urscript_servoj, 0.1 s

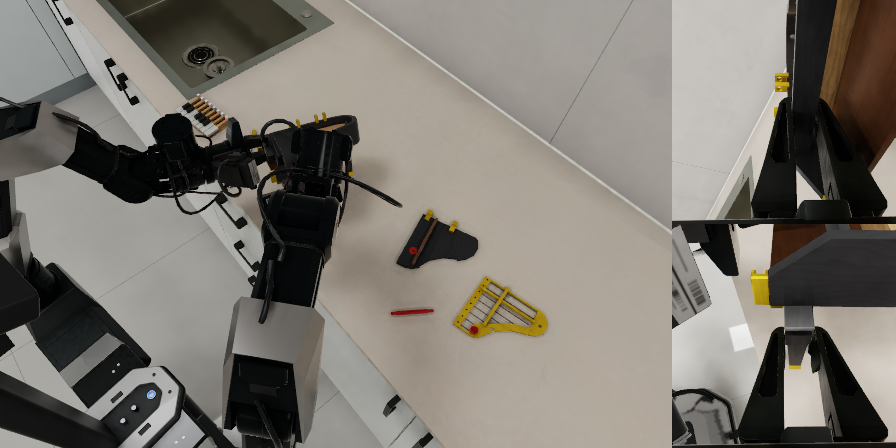R joints 30 116 -113 46 20 -22, 376 -57 149, 35 63 -70, 87 -50 -1, 14. L joints -38 116 -62 -53 15 62, 449 30 145, 90 -43 -6, -26 -43 -87, 14. Camera 96 -385 750, 40 33 -85, 63 -77 -1
servoj([0.5303, 2.0211, -1.9736, 0.8115, 0.3433, -0.3906]) # right
rq_move(220) # right
servoj([-0.6697, 2.0232, -1.0801, -0.9202, 0.2596, 1.0765]) # left
rq_move(220) # left

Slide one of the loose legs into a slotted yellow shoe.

servoj([0.5277, 2.0213, -1.9815, 0.8341, 0.3414, -0.3917]) # right
rq_move(255) # right
servoj([-0.6640, 2.0232, -1.0781, -0.9260, 0.2631, 1.0759]) # left
rq_move(255) # left
